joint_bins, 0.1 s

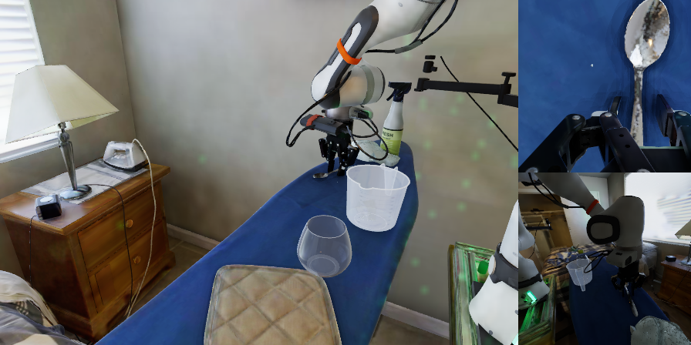R joints -25 18 -15 -126 8 143 72, 419 -358 13, -2 0 -100, 89 -46 -2, 39. Camera 211 595 425, 40 -82 -41, -90 -44 1

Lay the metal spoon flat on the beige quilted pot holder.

128 129 128 128 128 129 128 112
